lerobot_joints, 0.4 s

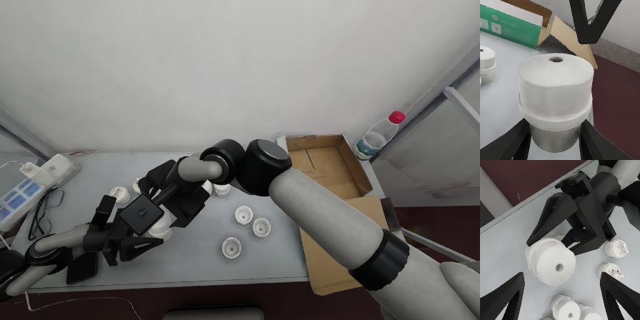R joints -46 34 -48 -96 -1 -17 -76, 424 45 198, -25 58 -78, 61 71 34, 66. L joints -12 60 -35 -107 48 -1 -56, 399 70 119, 8 -98 -20, -94 -14 31, 39. Camera 299 -96 579, 53 -5 -84, -4 -100 3
{"right_j1.pos": -46.0, "right_j2.pos": 33.5, "right_j3.pos": -48.4, "right_j4.pos": -96.2, "right_j5.pos": -1.5, "right_j6.pos": -17.1, "right_j7.pos": -75.7, "right_grip.pos": 74, "left_j1.pos": -11.6, "left_j2.pos": 59.8, "left_j3.pos": -35.1, "left_j4.pos": -107.2, "left_j5.pos": 47.8, "left_j6.pos": -0.8, "left_j7.pos": -55.8, "left_grip.pos": 44}

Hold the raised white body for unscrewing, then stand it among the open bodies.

{"right_j1.pos": -43.8, "right_j2.pos": 41.7, "right_j3.pos": -49.4, "right_j4.pos": -107.0, "right_j5.pos": -15.9, "right_j6.pos": -21.7, "right_j7.pos": -59.5, "right_grip.pos": 75, "left_j1.pos": -16.6, "left_j2.pos": 57.1, "left_j3.pos": -36.2, "left_j4.pos": -103.2, "left_j5.pos": 57.4, "left_j6.pos": 15.0, "left_j7.pos": -62.6, "left_grip.pos": 0}
